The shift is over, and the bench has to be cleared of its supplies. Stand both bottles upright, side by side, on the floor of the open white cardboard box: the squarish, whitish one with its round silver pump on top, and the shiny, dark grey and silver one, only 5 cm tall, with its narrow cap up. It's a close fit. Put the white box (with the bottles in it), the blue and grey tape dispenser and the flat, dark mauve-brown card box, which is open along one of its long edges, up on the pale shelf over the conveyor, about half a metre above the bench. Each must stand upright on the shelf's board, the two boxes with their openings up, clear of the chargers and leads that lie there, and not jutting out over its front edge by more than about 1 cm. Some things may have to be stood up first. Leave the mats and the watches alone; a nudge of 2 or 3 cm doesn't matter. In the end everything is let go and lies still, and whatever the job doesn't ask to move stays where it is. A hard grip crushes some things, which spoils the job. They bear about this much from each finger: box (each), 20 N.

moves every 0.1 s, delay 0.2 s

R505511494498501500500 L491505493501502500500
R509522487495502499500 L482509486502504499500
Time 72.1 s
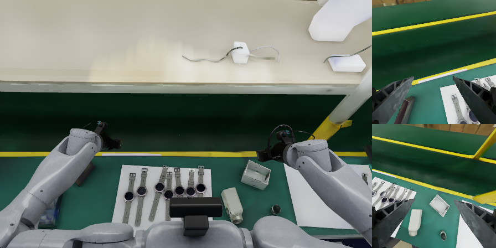C556 R588713368485582555596498529082e634657262 L437745392512581557598501478083e398684282

R516535478492503499464 L468516475502505500460
R519542474491504499464 L461521469502506500460
R523551468489505498477e494480495 L450528460501507501474
R524556465488505498495e495481501 L445530457502508501493
R527561461485505498500 L444530456502507501500
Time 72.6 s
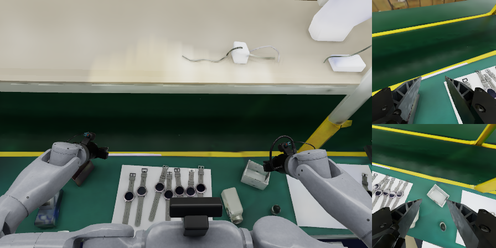C556 R595730360489588547597499524047e633654260 L425751381523575562594498467044e396667275

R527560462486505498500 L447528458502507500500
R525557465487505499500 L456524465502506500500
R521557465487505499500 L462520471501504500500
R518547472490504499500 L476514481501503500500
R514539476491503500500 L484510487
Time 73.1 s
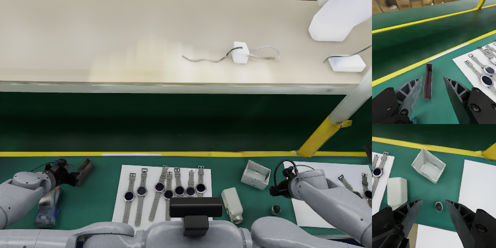C556 R608756344496596528599499517047e632651263 L404761364531571563590500456043e397656274

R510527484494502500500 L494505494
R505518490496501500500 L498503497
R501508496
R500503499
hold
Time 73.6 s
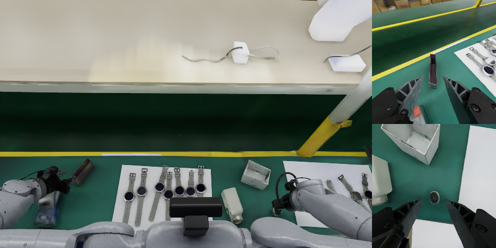C556 R614770335498598517599500512047e634654268 L399764360532571563589501454043e397657274

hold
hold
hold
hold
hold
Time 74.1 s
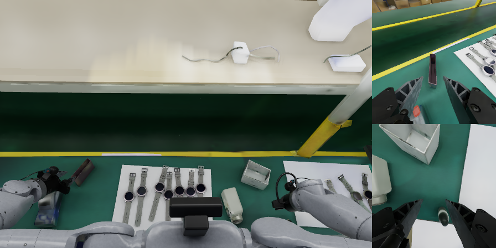C556 R614771335498599517599500512047e634655268 L399765359532571563589500454043e397657274

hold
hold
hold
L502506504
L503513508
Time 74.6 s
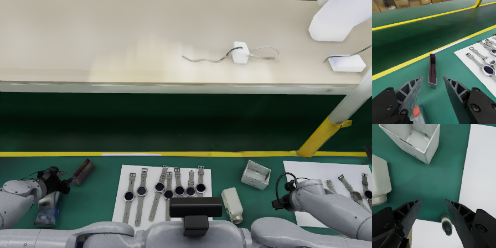C556 R614771335498599517599500513047e634655269 L399765359532571563589500454043e397659274

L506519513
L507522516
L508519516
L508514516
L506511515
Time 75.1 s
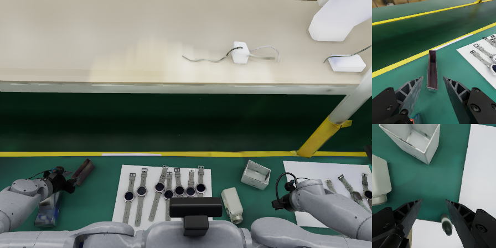C556 R614771335498599517599500513047e634655269 L401773363532572562589500454043e396668275

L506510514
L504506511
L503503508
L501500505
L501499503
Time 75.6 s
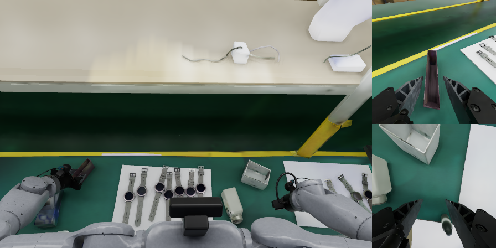C556 R614771335498599517599500513047e634655269 L404780369532571562589500454043e396677275

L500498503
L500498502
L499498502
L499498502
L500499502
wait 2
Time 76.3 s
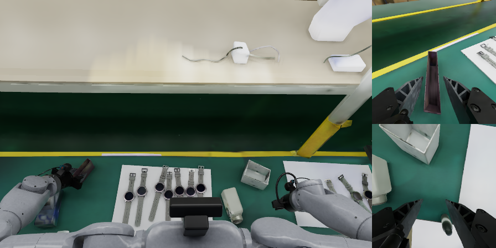C556 R614771335498599517599500513047e634655269 L404779370532571563589500454043e396678276

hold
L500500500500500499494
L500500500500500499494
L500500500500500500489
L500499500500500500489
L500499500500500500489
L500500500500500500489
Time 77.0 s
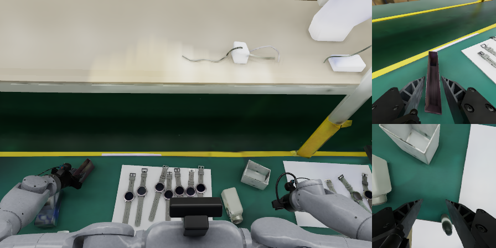C556 R614771335498599517599500513046e634655269 L404779370532571563589500454032e396679276

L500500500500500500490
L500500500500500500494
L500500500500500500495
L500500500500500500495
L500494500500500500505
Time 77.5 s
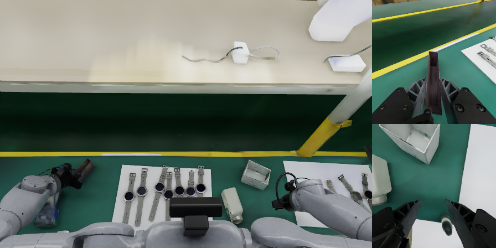C556 R614771335498599517599500513046e634655269 L404779370532571563589500454022e396678276

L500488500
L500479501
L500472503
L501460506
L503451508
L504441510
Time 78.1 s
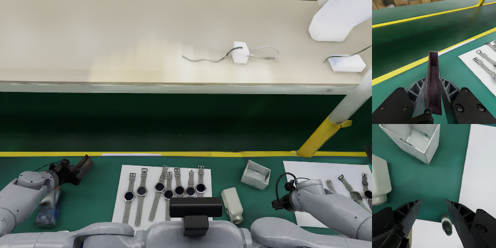C556 R614771335498599517599500513046e634655269 L405770371533571563589499454022e396670275

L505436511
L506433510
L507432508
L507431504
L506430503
